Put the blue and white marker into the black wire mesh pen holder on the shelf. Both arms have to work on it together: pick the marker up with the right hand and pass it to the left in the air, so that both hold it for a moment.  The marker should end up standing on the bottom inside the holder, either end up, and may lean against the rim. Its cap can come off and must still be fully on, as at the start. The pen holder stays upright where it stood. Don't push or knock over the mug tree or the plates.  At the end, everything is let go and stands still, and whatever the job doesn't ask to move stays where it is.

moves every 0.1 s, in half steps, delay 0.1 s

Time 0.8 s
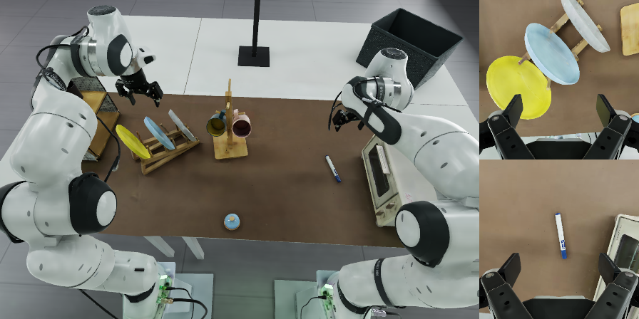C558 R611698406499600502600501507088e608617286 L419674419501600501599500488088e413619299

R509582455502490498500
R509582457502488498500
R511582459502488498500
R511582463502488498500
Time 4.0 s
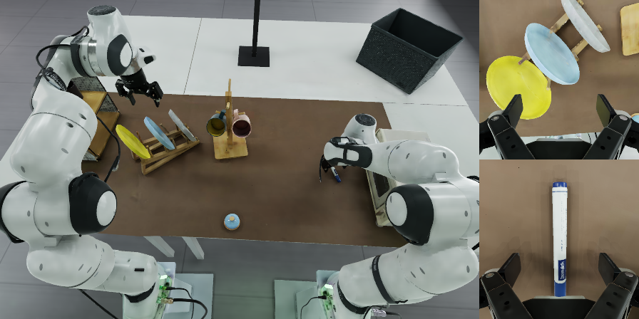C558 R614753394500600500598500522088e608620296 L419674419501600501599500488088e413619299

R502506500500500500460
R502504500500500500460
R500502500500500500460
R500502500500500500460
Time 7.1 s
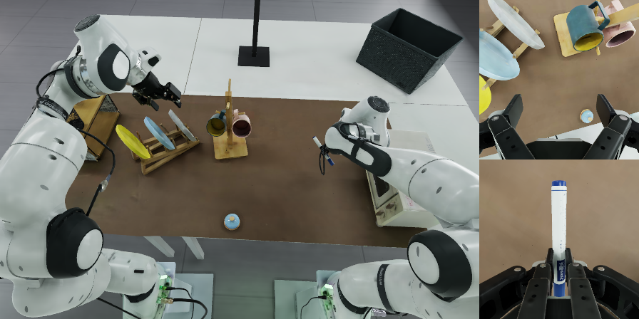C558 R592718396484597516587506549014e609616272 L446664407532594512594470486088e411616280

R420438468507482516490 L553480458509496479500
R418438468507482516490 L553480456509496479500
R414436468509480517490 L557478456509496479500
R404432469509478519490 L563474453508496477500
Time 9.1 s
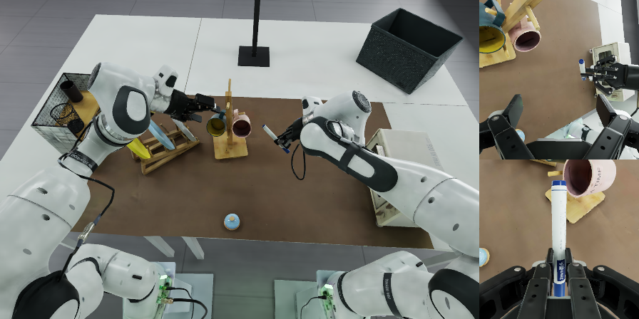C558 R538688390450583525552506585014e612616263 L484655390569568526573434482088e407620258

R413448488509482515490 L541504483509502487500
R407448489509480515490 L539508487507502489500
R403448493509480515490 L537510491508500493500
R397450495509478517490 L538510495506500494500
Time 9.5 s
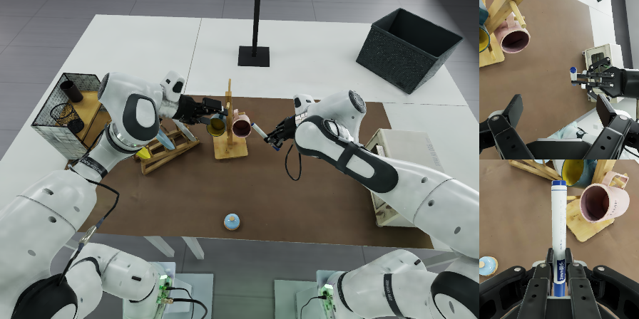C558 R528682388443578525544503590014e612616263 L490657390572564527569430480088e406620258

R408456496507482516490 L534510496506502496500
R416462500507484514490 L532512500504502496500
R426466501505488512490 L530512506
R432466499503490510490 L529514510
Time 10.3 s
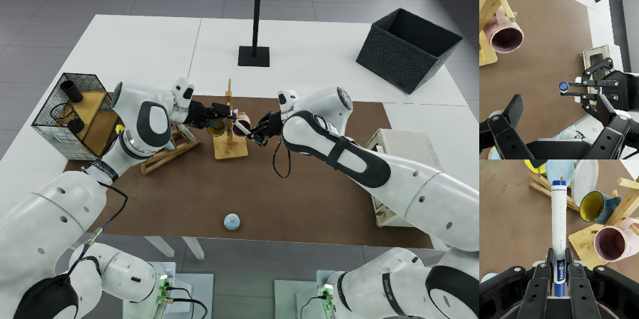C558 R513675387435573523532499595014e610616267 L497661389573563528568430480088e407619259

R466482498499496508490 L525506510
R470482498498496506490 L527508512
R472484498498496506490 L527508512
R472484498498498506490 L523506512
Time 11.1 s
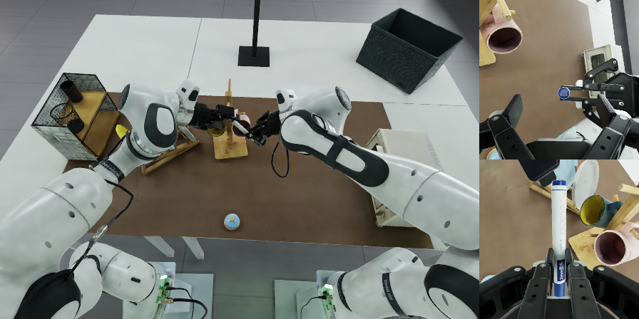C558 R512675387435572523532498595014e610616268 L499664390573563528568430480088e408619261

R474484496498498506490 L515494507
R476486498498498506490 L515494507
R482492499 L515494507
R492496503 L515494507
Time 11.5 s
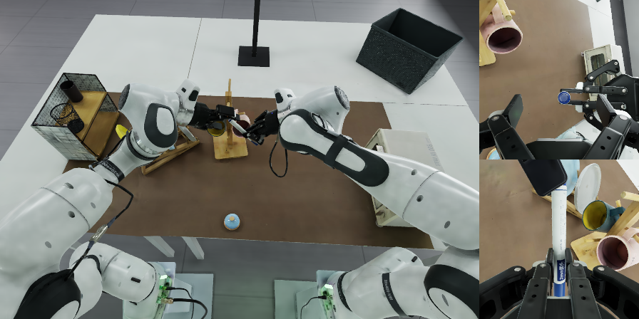C558 R509673386433571522531499595014e610616268 L499664390573562528568430480088e408619262

R496498502 L513496507
L508496505
L506496506
L502496504
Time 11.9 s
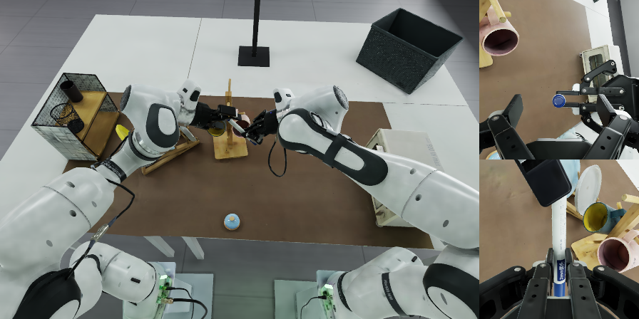C558 R508673386433571522531499595014e609616269 L501664391573561529567429479088e408619262

L502496504
L500496502
L500496502
hold
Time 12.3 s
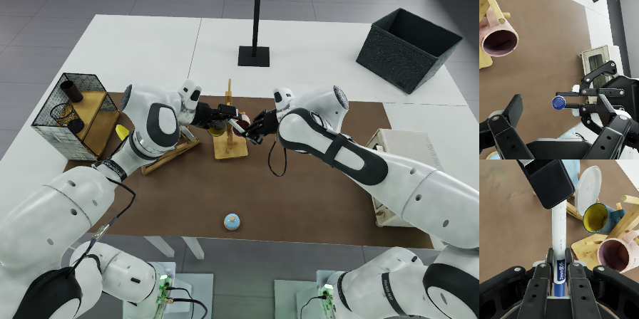C558 R508673386433571522531500595014e609616269 L501663391574561529567429479088e408618263

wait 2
L500498500500500500460
L500498500500500500460
L500500500500500500460
L500500500500500500460
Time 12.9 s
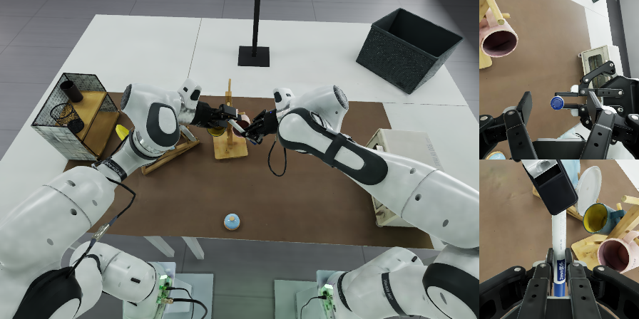C558 R508673386433571522531500595014e609616269 L501663391574561529567429479060e408618263

L500500500500500500460
L500500500500500500460
L500500500500500500473
L500500498500500500486
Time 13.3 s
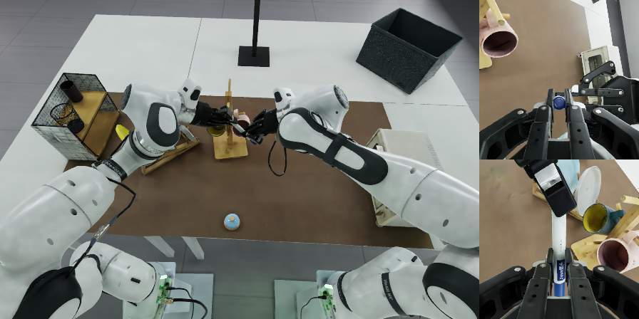C558 R508673387433571522531500595014e609616269 L501663391574561529567429479015e408618263

L500500498500500500486
L500500498500500500486
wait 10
R500502498498500500539
R500502498498500500539
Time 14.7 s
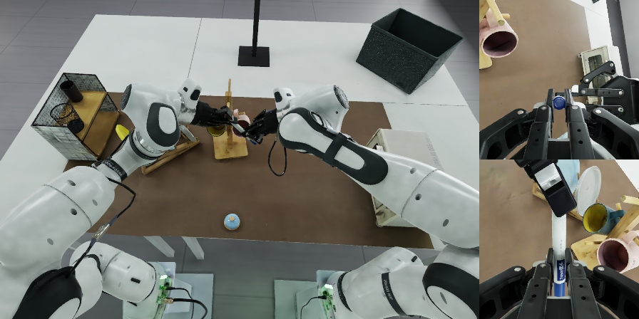C558 R508673387433571522531500595014e609616269 L501663391574561529567429479015e408618263

R500502498498500500539
R502500502500500500527
R504500504500500500515
R504500504
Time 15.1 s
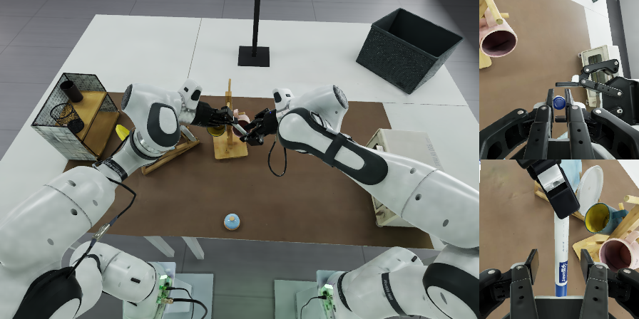C558 R508673386433571521530500595052e609616269 L501663391574561529567429478015e408618263

R502500504
R502498504
R502498504
R502498504
R502498504
R502498504
R502498504
R520480497500500500519 L470482506
R537462491500500500519 L445464512
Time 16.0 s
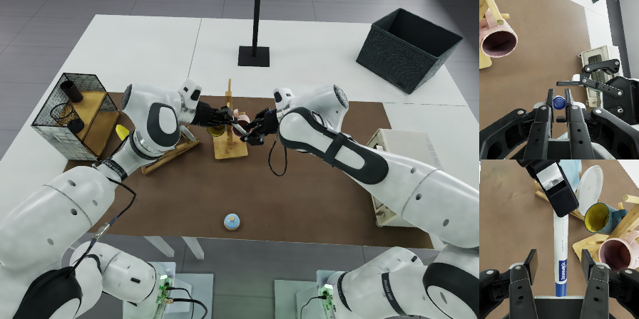C558 R508673386432571521530500595053e610616269 L501663391574561529567429479015e408618263

R551450486500500500534 L421452514500498504490
R561442480502502498521 L405448511501498508490
R566442471502502498516 L400450507501496510490
R558458472504502496500 L422464499501496510490
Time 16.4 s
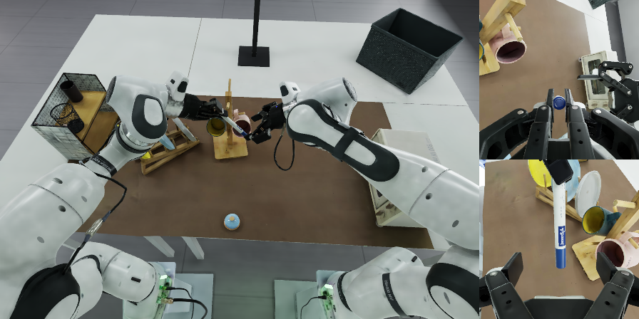C558 R512667386431569520530502596086e611616267 L491657395574561530567429479015e407619262

R554468472504502494500 L422472499499492514490
R550476476501504492500 L418478502499488518490
R550480476501504492500 L408476504497484520490
R547486481501504492500 L420478502497486516490
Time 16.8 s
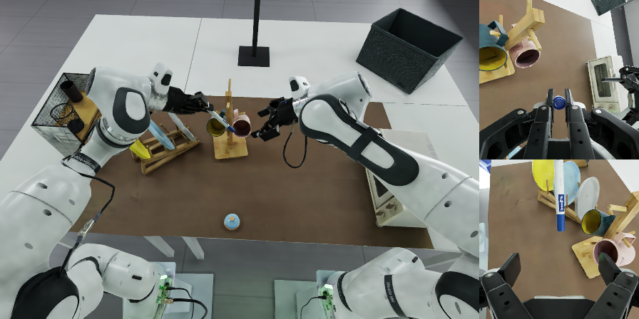C558 R516660384430568520529501596088e614616263 L480653398569563534571432480015e407620259

R541492483499504492500 L416480502495484518490
R533498484499506492500 L410484504495482520490
R529502486499506492500 L400486507496480522490
R525504488501506492500 L418488504497484518490
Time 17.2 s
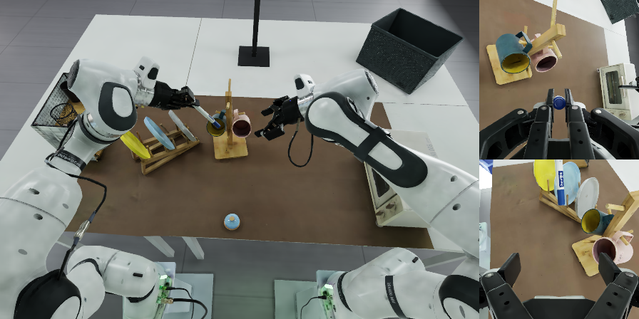C558 R518658384429568520528502596088e615616262 L468650400562568540577438485015e407620257

R525504488501506492500 L414488502497482518490
R525504488501506492500 L410492502495480520490
R525504488501506492500 L400492503496478522490
R525504488501506492500 L416492500495482518490
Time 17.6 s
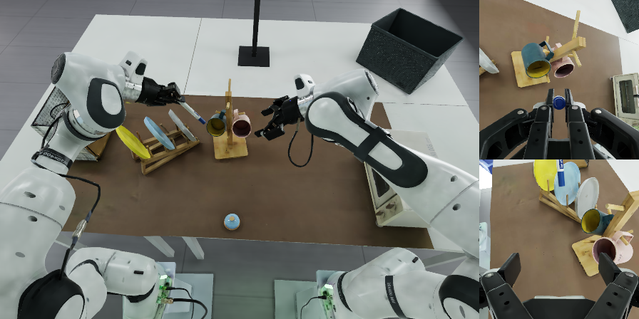C558 R519658384430568520528501596088e615616262 L456649403553572545582444491015e409620255

R521504486499506492500 L412492502495482518490
R515504485500504494500 L408494502495480518490
R509504487 L398494505495478520490
R505506492 L414496502497480518490
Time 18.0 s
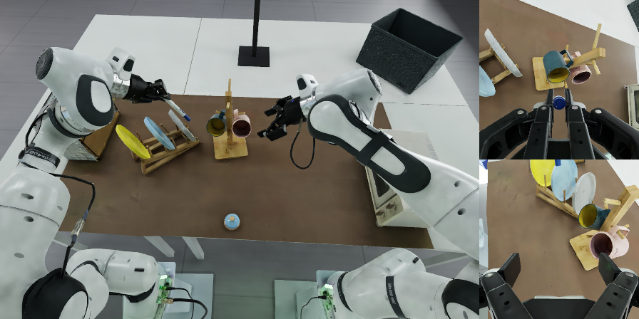C558 R521658383432570522530500595088e616617260 L444648405544575549587450497015e410621255

R504506496 L412496502497480518490
R502508496 L410498502495480520490
R502506496 L398498505498476522490
R502506496 L414496504497480518490
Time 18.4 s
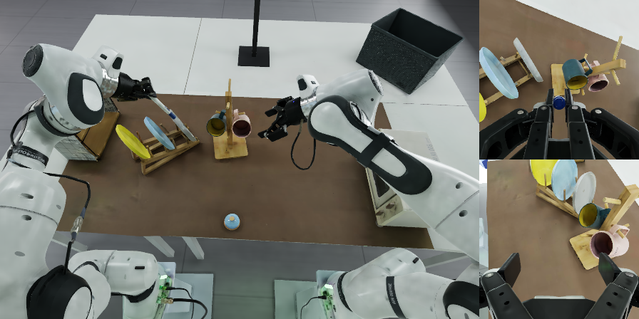C558 R521658383432570522530500595088e616617259 L432648407535578552590457504015e412621255

R502506496 L412496506497478518490
R502506496 L409498510497478520490
R502506496 L399498515498476522490
R502504498 L415498514497480518490
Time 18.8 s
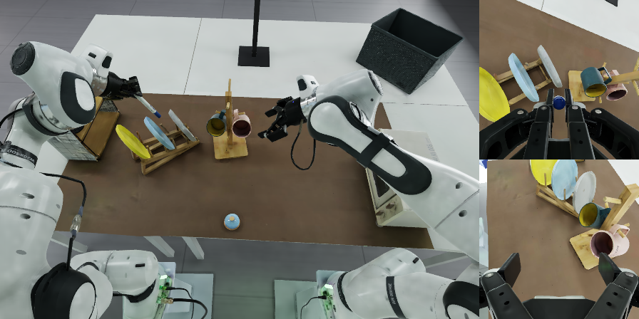C558 R521659382433571522530500595088e616617259 L418648409523580555593465512015e413621255

L411498518497478518490
L407498523497478520490
L396500527500474522490
L412500528497478518490
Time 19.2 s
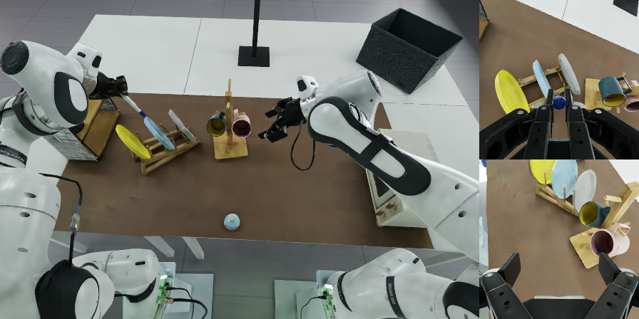C558 R522659382433571522531500595088e616617259 L408648409513581557594471519015e414620255

L412500530497478518490
L408500531497478518490
L396498533498476522490
L412500530497478518490
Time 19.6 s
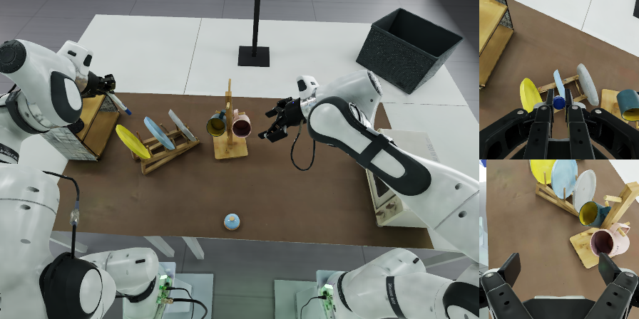C558 R522659382433571522531500595088e616617259 L395648412502581559594478526015e415620258

L410500530497478518490
L408498531499478520490
L398498531500476522490
L414498528499478518490
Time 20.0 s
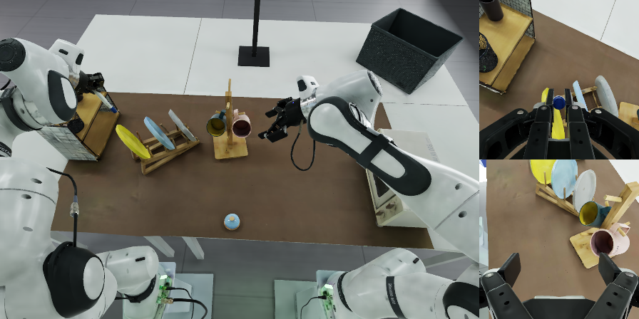C558 R522659382433571522531500595088e616617259 L383648415491580559593485534015e416619261

L412498528497478518490
L408496531497478518490
L398496531499476520490
L412496530499480516490
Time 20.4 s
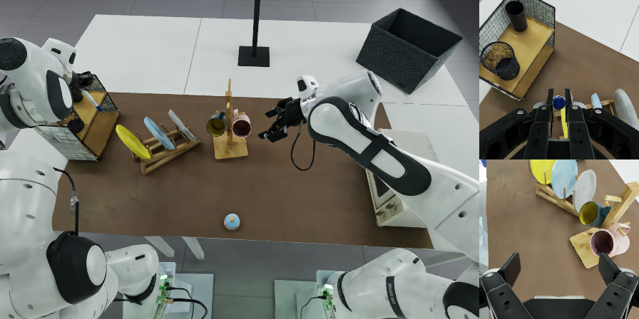C558 R522659382433571522531500595088e616617259 L369648417479579558590493542015e416618266

L410498530499484512490
L406496531499486510490
L396494531499486512490
L408494529497490510490
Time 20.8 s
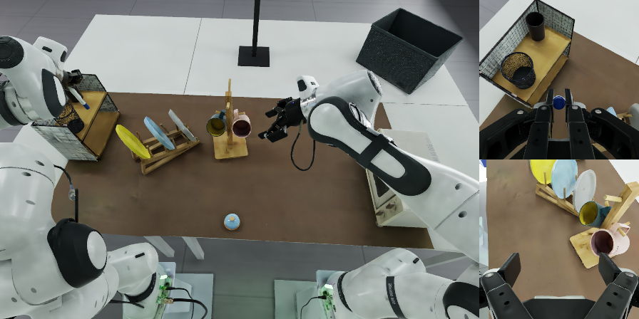C558 R522659382433571522531500595088e616617259 L360649419473578557588496547015e415617270

L406496529497492508490
L402496531497496508490
L392496532497498508490
L408498529496498506490
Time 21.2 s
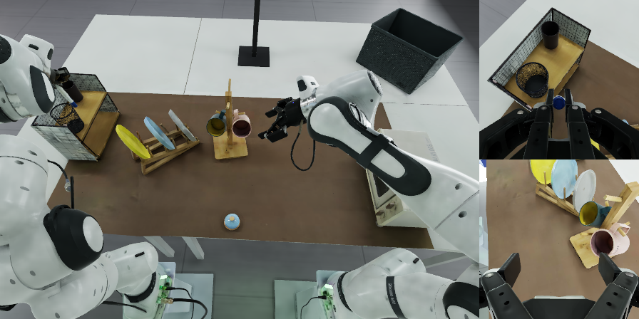C558 R522659382433571522531500595088e616617259 L348649422470577556587497550015e412617276

L410508530
L412518534
L430516531
L434536529
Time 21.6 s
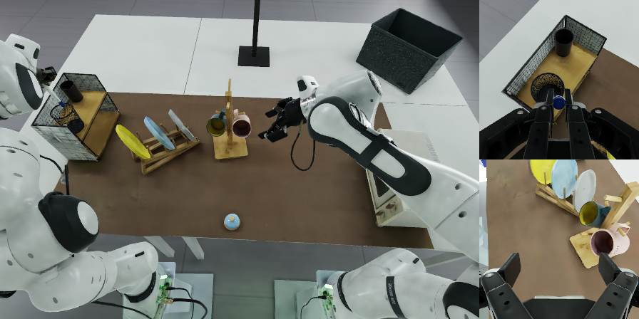C558 R522659382433571522531500595088e616617259 L336650424468577556586499551015e409617281

L440550528
L452572523
L461588521
L475600514
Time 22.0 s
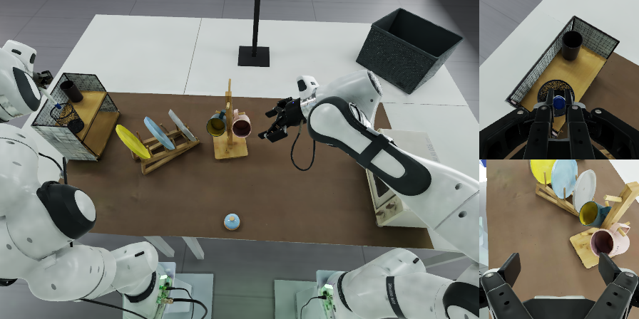C558 R522659382433571522531500595088e616617259 L328657427468577555586499551015e406617287

L485596509
L490574503
L492560501
L494550498
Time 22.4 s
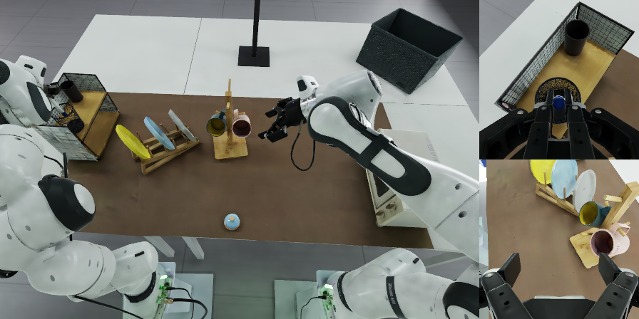C558 R522659382433571522531500595088e616617259 L326671429468577555586499551015e404617290

L494546500
L494542500
L492534503
L492530503
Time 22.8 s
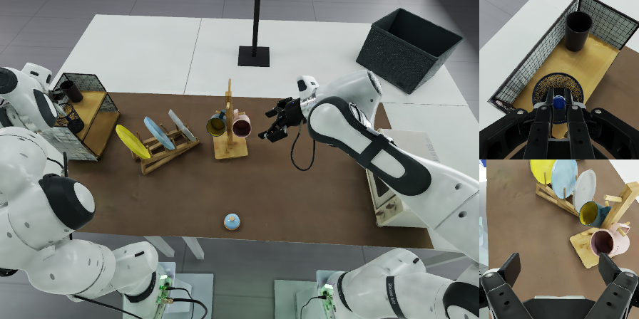C558 R522659382433571522531500595088e616617259 L326677429468577555586499551015e404617291

L490526503
L492526503
L492526503
L492528503
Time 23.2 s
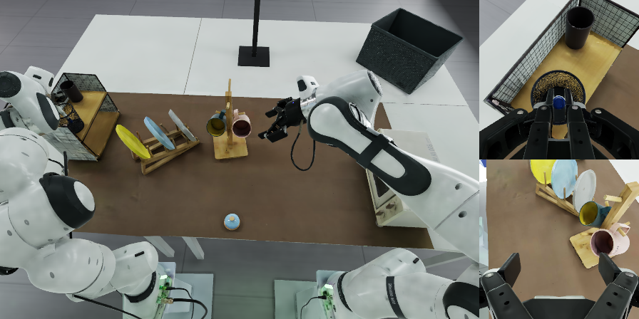C558 R522659382433571522531500595088e616617259 L326680429468577555586499551015e404618291

L492524503
L492518503
L492512503
L492508503
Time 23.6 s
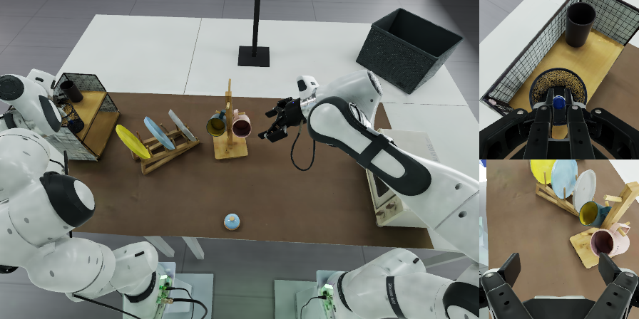C558 R522659382433571522531500595088e616617259 L326682429468577555586499551015e403618292

L492506503
L492506503
L494504502
L498502502
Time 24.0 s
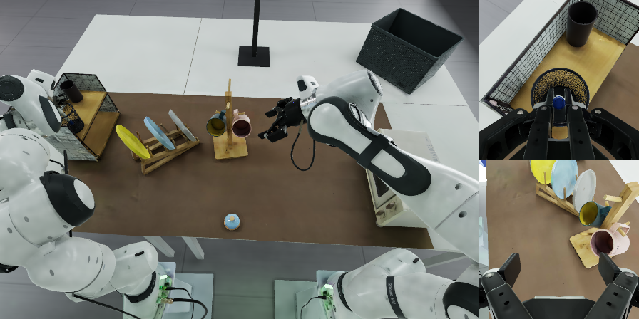C558 R522659382433571522531500595088e616617259 L325683429468577555586500551015e403618292

hold
L502498504
L502496504
L502498504
L502498504
L502498504
L502496504
L502496504
L502496502
L502496502500500500538
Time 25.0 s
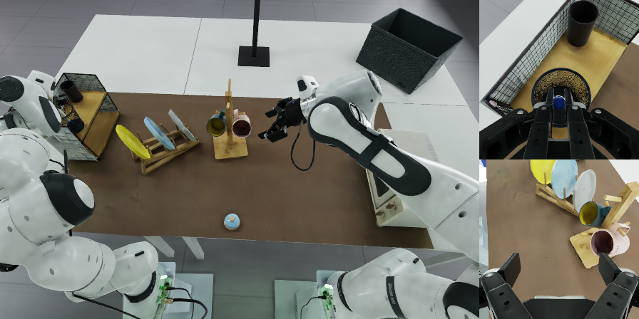C558 R522659382433571522531500595088e616617259 L325683429468577555586500551015e403618293

L502496502500500500539
L502496502500500500538
L502496502500500500526
L502496502500500500512
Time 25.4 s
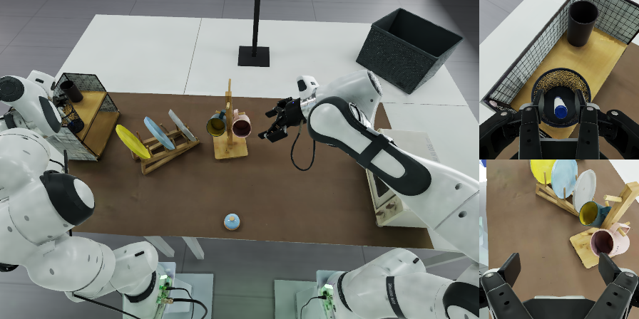C558 R522659382433571522531500595088e616617259 L325683429468577555586500551047e403618293

hold
hold
hold
hold
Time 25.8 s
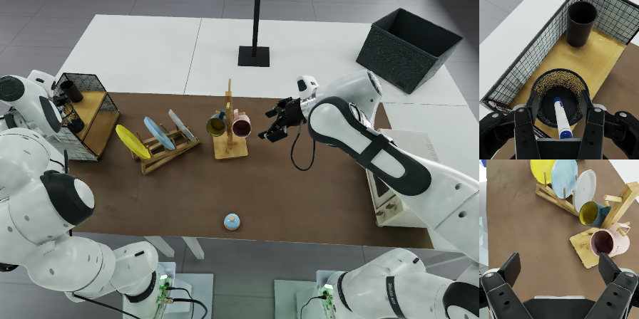C558 R522659382433571522531500595088e616617259 L325683429468577555586500550053e403618293

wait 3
L504488494
L505472490
L511448481
L516428473
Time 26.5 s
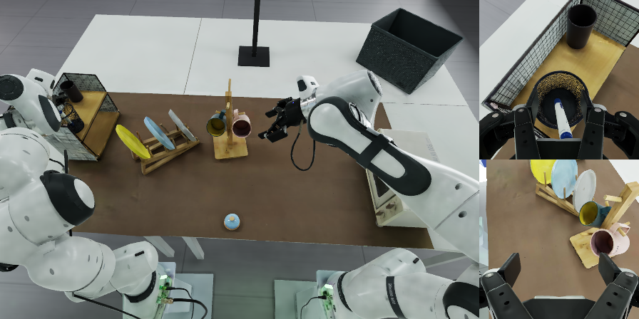C558 R522659382433571522531500595088e616617259 L325681429468577555586500551053e403618292

L521412462
L525402454
L525410452
L523422456
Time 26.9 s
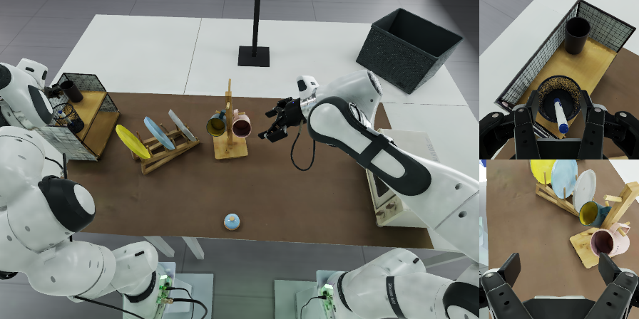C558 R522659382433571522531500595088e616617259 L327670427468577556586499550053e405617289

L518452465
L510478473
L507494481
L503502484
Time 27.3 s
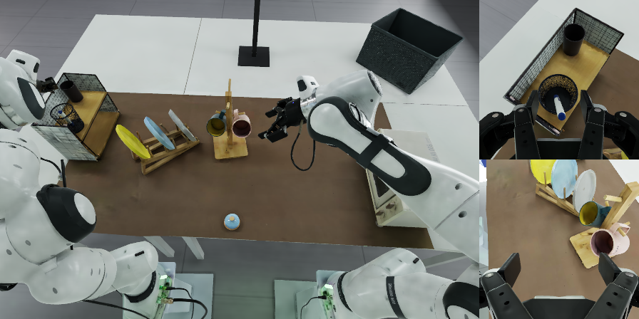C558 R522659382433571522531500595088e616617259 L329661424469576556587499550053e407617284

L503502484
L503502484
L503502484
L503502484
L503502486
L503500486
L503498488
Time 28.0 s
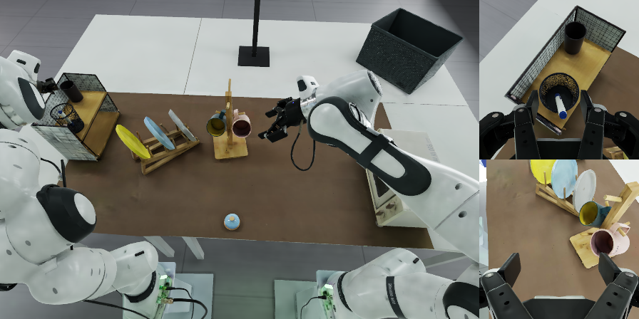C558 R522659382433571522531500595088e616617259 L329662424468577555587500550053e407617284

L503500490
L503500490
L503500490
L503500490
L503500490
L503500492
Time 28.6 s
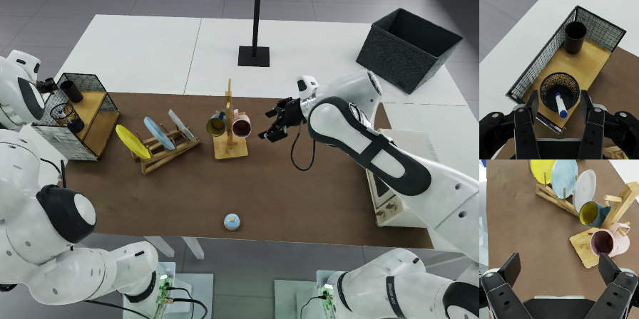C558 R522659382433571522531500595088e616617259 L329662423468577555587500550053e407617284

L504502494
L502502496
L502502498
hold
